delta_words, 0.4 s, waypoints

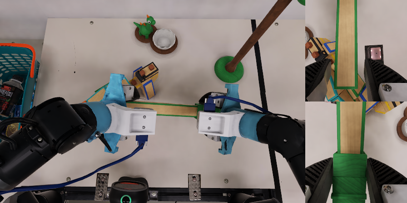R 136 564 135, -41 83 37, 6 -38 92, 40. L -50 513 130, 34 88 33, -10 38 -92, 47. Camera 690, 0 96 28, 100 0 0

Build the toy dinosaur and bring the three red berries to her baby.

R up 3 away 3 tipaway 1 close 40 L right 4 down 6 away 4 tipright 1 close 43
